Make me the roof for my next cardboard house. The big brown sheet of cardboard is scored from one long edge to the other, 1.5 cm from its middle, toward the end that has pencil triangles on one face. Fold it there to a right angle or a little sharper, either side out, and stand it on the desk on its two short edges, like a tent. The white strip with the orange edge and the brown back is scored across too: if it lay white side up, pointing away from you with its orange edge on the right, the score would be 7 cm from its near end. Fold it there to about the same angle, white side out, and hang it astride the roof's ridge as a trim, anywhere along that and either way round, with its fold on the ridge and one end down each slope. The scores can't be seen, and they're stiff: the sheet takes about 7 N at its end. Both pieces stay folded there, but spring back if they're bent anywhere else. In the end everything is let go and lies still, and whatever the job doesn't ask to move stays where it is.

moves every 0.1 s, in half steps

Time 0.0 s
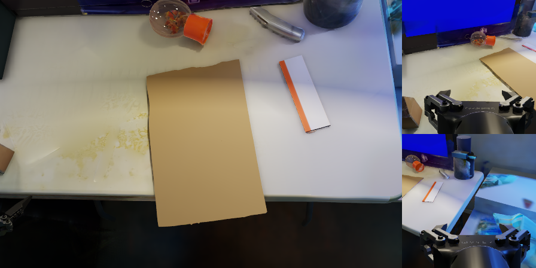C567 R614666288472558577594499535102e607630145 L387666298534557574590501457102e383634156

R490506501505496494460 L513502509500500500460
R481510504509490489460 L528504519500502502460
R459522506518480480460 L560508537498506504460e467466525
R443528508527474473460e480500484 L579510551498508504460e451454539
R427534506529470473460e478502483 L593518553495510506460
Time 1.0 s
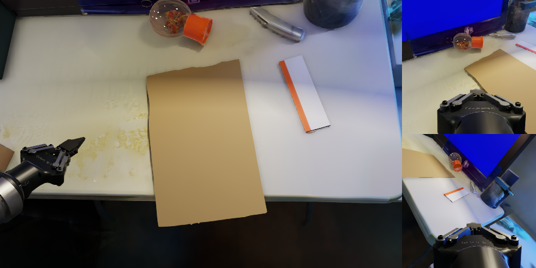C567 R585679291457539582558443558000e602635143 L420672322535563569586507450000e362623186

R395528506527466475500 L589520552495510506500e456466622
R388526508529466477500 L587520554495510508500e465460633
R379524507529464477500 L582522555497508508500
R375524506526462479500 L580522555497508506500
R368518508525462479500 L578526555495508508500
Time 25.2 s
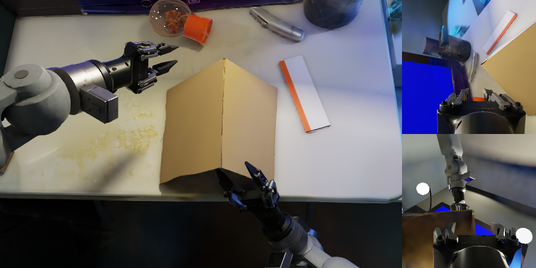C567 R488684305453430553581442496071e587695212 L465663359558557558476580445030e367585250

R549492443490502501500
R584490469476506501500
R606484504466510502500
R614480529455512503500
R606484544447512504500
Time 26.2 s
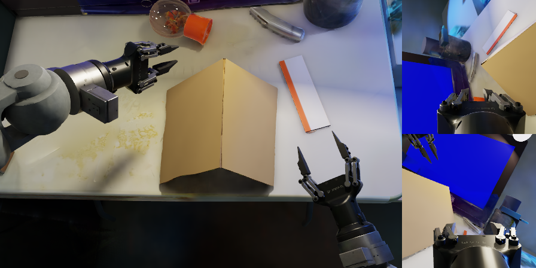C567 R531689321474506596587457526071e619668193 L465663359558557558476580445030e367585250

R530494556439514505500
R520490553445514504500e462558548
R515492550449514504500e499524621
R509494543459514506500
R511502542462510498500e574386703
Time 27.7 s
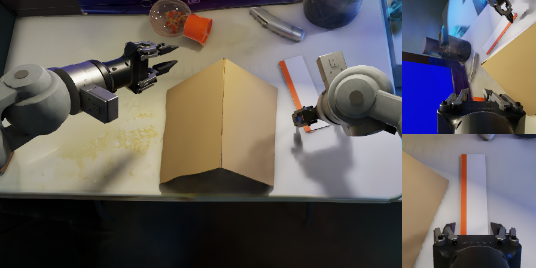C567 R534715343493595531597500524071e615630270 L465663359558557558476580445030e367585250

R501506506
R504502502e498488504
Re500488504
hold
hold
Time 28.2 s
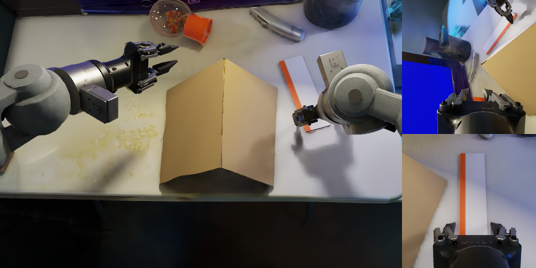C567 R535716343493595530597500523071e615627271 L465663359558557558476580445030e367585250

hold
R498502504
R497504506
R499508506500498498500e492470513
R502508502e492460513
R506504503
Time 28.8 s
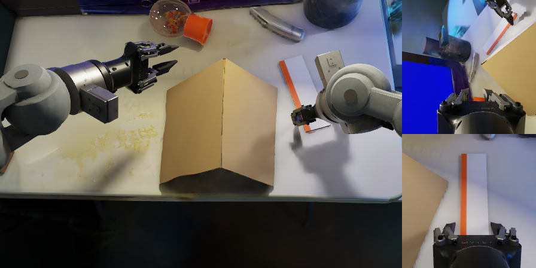C567 R534717344493595530597500524071e614623273 L465663359558557558476580445030e367585250

R504504500
R500506500e495470509
R500500500
R500500500500500500500
hold
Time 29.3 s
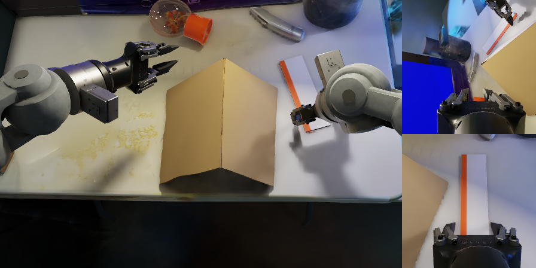C567 R534717344492595531597500524071e613619274 L465663359558557558476580445030e367585250

hold
hold
R500502500500500500469
R500504500500500500469
R500506498500500500477
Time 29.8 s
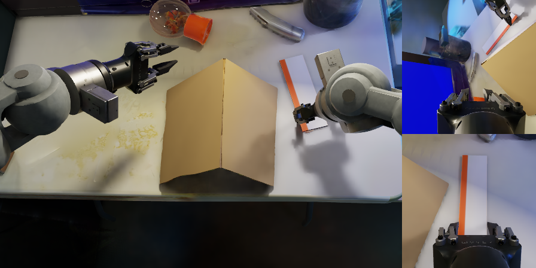C567 R534716345492595531597500524058e613619274 L465663359558557558476580445030e367585250

R502506498498500500483
R502506496498500500483
R502506496498500500483
R502506496
R502506496
R502504496
R503504494
R500500500
hold
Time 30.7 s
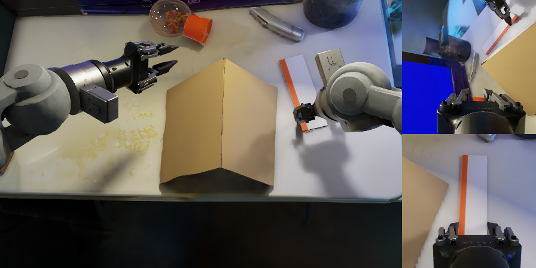C567 R534716345492595531597501524058e613619274 L465663359558557558476580445030e367585250

hold
hold
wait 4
R500480500 L508496499508502501500
R500460500502500500490 L516490500514506504500
R499418506508498503490 L535482492525514507500
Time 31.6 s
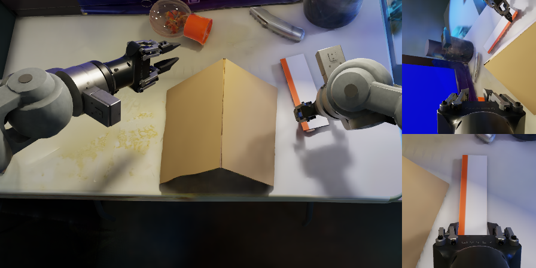C567 R534712344492595530597501524058e614616273 L467661360559553561473584453030e367585250

R497386506509496505490e521436476 L547472491535518510500
R495368509515494508490e530434465 L558474486537522510500
R495368509521492510490 L560472487539522510500
R493372505528488517490 L556472488537520510500
R491368507536484522490 L558472488537522510500
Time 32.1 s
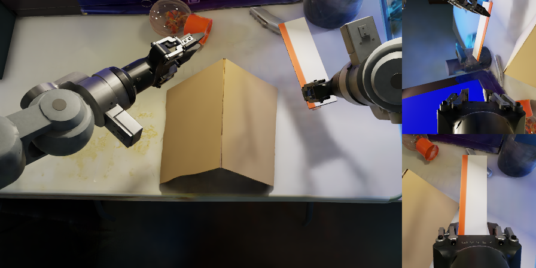C567 R533682346480587545595506532058e623607262 L480652358566536566459591491030e370584254

R494386503540482525490 L559472490539522510500
R492402503543480527490e555512401 L561472493539520510500e518498534
R492430499541480527490e547518403 L565470491539520510500e524498539
R496446500542480525490 L567468493539522510500
R496468498534484522490 L571468498539522510500
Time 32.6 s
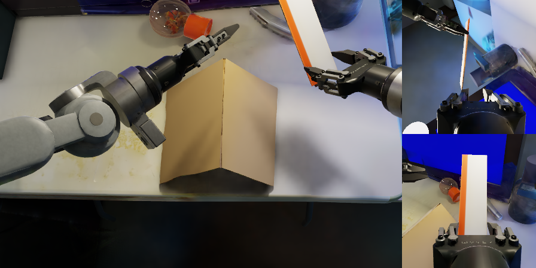C567 R531661348453557567585510552058e635611240 L496644357576519563453582532030e376582264

R498486496528488519490 L572468504537518510500
R498494498519490514490 L576474504531516509500
R500502496509494509490 L580476507525514507500
R502496502506498505490 L576490524512506503500
L572502538e552518556
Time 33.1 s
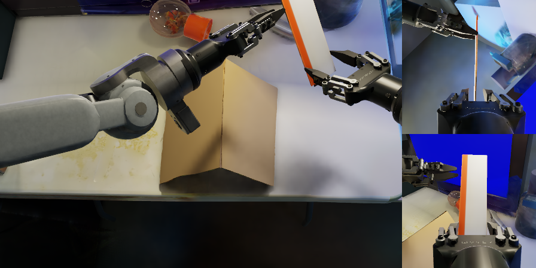C567 R530660347444544570581511558058e637614232 L516639360581511558453570553030e390579277

R502496502 L558506541e541524547
L548506538
L531504526
L520504516
L509504507
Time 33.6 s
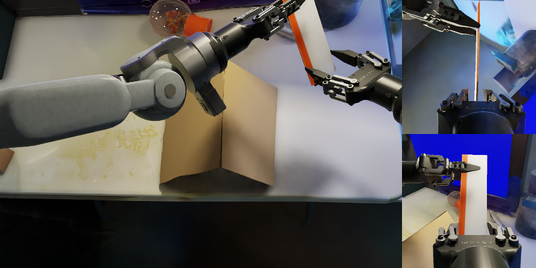C567 R530659347444544570581511558058e637614232 L525640367581511558453570553030e397582284

L506502501
hold
hold
hold
L502500500500502500471
L500500500500502500471
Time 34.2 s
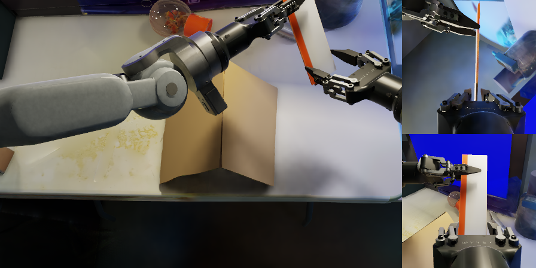C567 R530659347444544570581511558058e637614232 L525640367581511557453570553011e397582285

L500500500500500500481
hold
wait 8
L500502498493500493499
L498504500485498488499
L498506502470496479499
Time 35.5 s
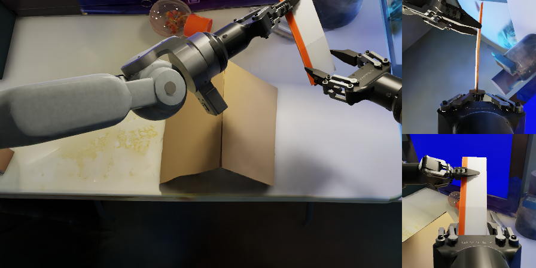C567 R530659347443544570580511558058e637614232 L524641368580511558456578546003e396585285

L500506502457494471499
L500506500453494467499
L502506498453496467499
L502508498451496466499
L502508496451494466499
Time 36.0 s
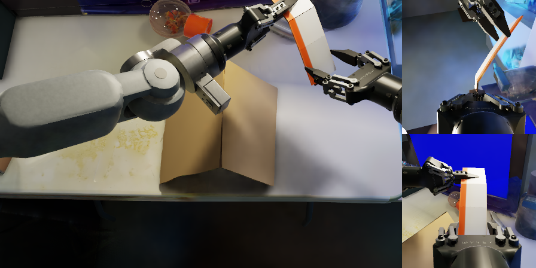C567 R530659347443544570580511558058e637614232 L523644369580513559481598504003e391594284

L502508496453494467499
L505508494453494467499
L505508492453494467499
L505508492453494467499e486540496
L507506491451494466499e486540496
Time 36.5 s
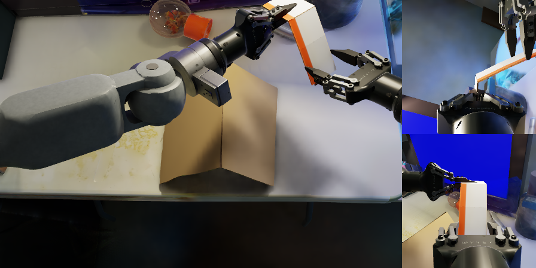C567 R530659347443544570580511558058e637614232 L523647368579515559512591461003e387603284

L507506491451496466499
L507504489453496467499
L507504489455494467499
L507500489461496472499
L507500489466496476499
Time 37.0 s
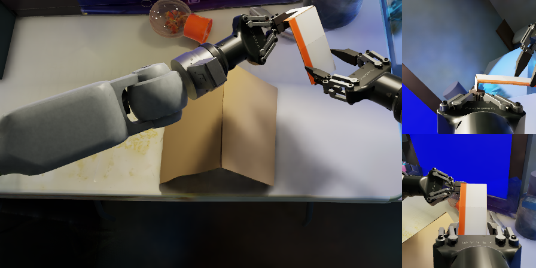C567 R530659348443544570580511558058e637614232 L524650367580516558537561431003e385609283

L507498493478498483499
L507496495487500489499e504488502
L505494494495502493499e504484502
L504492496
L504492496
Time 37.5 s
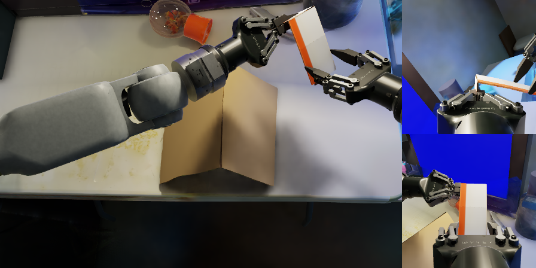C567 R530659347443544570580511558058e637614232 L524650366580516557542553426003e385609283

L504492496
L504492496
L504494498
L504494498
L502496498
L502496498
hold
L500498498500500500523
L498498498500500500523
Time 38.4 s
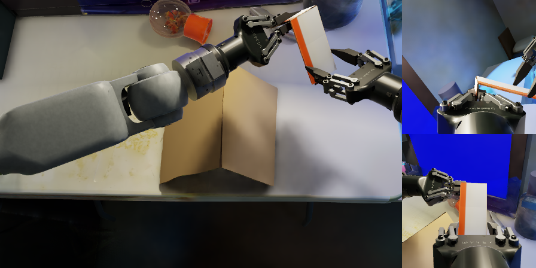C567 R530659348444544570581511558058e637614232 L525648365582515556541553426013e384609282

L481502490500498502518
L461506486498498502505
L435500467
L415496454e432490424
R491500495502494500490 L397496466500490502500
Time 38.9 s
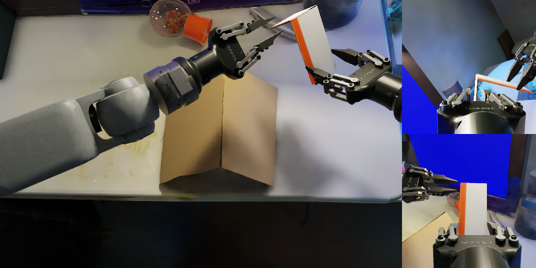C567 R530659347443544570580511559058e637614233 L511645357581514557542553426024e374607271

R485502492502488500490 L393494482500486502500
R471506489504478500490 L387498502498482502500
R459506485508466503490 L388498516498480502500
R448510480510456503490 L386500526498478504500
R446516482510454503490 L386500532498478504500
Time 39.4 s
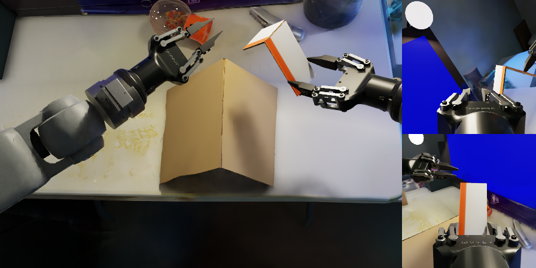C567 R519660342424538552559507581058e635615238 L485641359572515568552553433024e362609251

R440520481510452503490 L385498536498476502500
R442522481510450503490e474528568 L385500538498476502500
R442532481510450503490e465536577 L385500540498476502500
R441538485510452503490 L382498545498474502500
R449560486508460503490 L397500541498476502500
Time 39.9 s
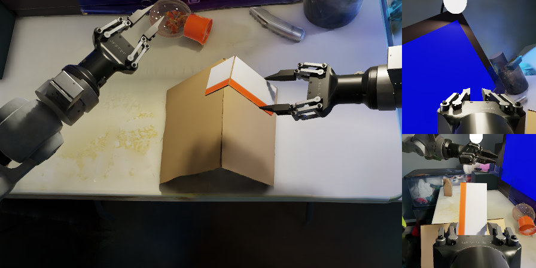C567 R503667335407533516517499599058e628621255 L459639367558515580564553444024e357612237

R459574491506468503490 L412502534498480502500
R476588495502480500490 L437506525498486500500
R488584501500490500490e473556527 L452508519498490500500
R498576502e483554510 L471510511498492502500
R498560504500498502490 L479510508498494502500
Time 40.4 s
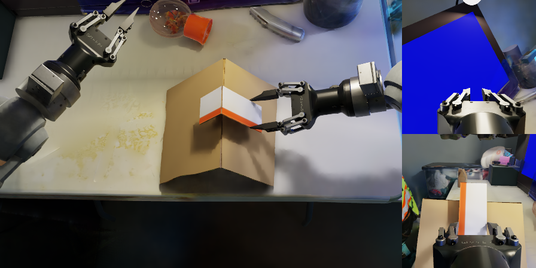C567 R498687334405532504503497600058e620631264 L449638371552515584568553449024e357613234

R498546504 L487510505
R500538502 L489512505
R500528500 L487512505
R500518500 L487512505
R500506502 L490512503
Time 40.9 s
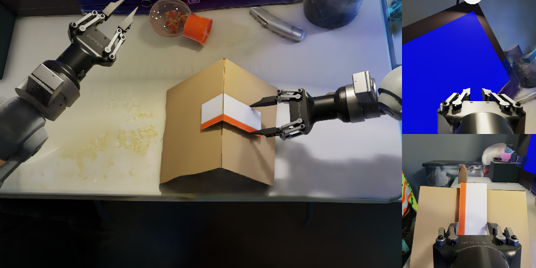C567 R498694334405532503502497600058e618634266 L449638371551515584568553449024e357613234

L492508501
L496506502
hold
hold
hold
hold
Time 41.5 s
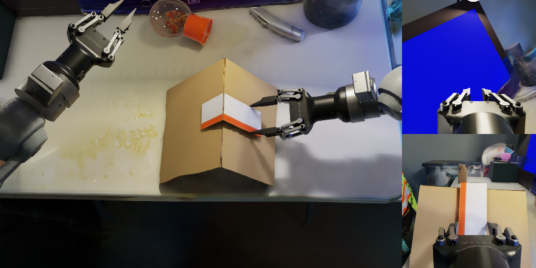C567 R498694334405532503502497600058e618634266 L448639371551516585568552449024e357613234

R500504500500500500528
R500506500500500500528
R500504500500500500523
R498500500500500500507
R518490498
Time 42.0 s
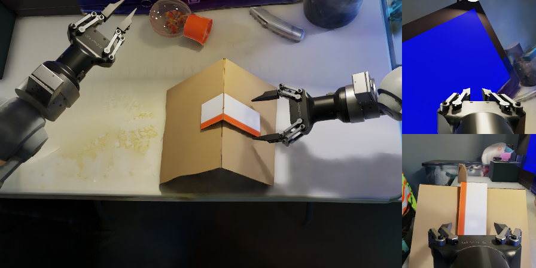C567 R498694334405532503502497600084e619634265 L448639371551516585568552449024e357613234

R536480498
R572458500
R593438500
R588434506
R570438504e529490455
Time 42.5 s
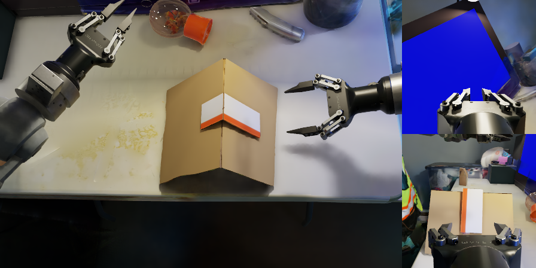C567 R517684333405532503502498600084e626629257 L448639371551516585568552449024e357613234

R544454499e520500468
R528468501
R510488497
R504492500
R500494500
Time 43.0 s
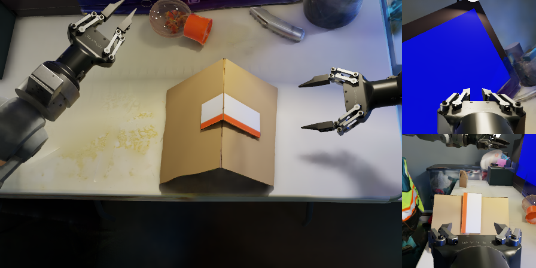C567 R522679333405532503502497600084e628629253 L448639371551516585568552449024e357613234

R500494500
R500494502
R500494502
hold
hold
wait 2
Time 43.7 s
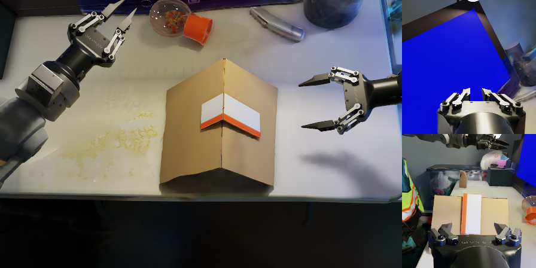C567 R522678333405532503502497600084e628628253 L448639371551516585568552449024e357613234

hold
hold
hold
hold
hold
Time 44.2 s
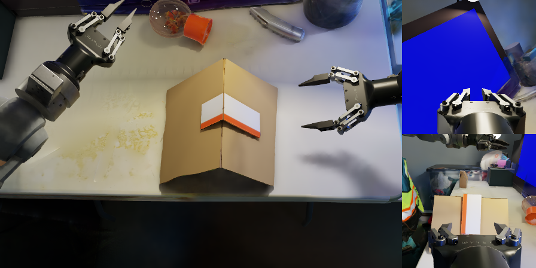C567 R522678333405532503502497600084e628628253 L448639371551516585568552449024e357613234

hold
hold
hold
hold
hold
